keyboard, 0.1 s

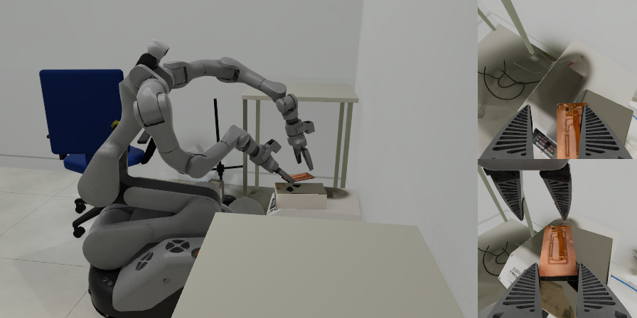R 230 766 1838, 67 67 32, 43 0 -90, 72. L 324 731 1923, 31 94 14, 42 -1 -91, 93. Base. Camera 1238, 0 34 94, 100 0 0

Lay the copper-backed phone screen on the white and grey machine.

R> a3 s14 e2 j1 x11 L> d5 r6 w14 e4 z3
